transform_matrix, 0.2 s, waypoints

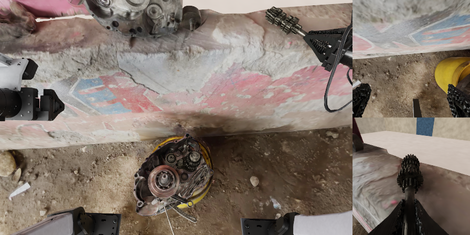R 463 -323 362, 74 64 -18, 65 -76 -1, 13. L 274 346 312, 44 -1 -90, 0 -100 1, 94. Camera 57 3 705, 44 3 -90, 3 -100 -2
right matrix: 0.147 0.654 0.742 0.463 0.110 -0.757 0.644 -0.323 0.983 -0.013 -0.183 0.362; gripper: 0.013
left matrix: 0.897 0.000 0.442 0.274 0.005 -1.000 -0.010 0.346 0.442 0.011 -0.897 0.312; gripper: 0.094

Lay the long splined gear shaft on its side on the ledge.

right matrix: 0.167 0.634 0.755 0.465 0.113 -0.773 0.624 -0.324 0.979 -0.019 -0.201 0.354; gripper: 0.040
left matrix: 0.897 -0.001 0.442 0.274 0.005 -1.000 -0.010 0.346 0.442 0.011 -0.897 0.312
